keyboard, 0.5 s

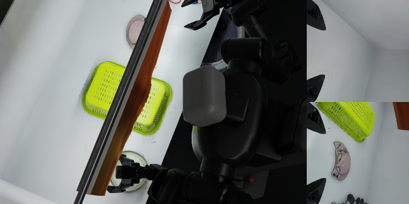R 118 1473 713, -80 59 -11, -10 6 99, 92. L -198 1535 74, -82 57 3, 1 -3 100, 92. Camera 1669, 0 97 23, 100 0 0

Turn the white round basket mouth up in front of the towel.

L> a4 f26 s11 q10 l8
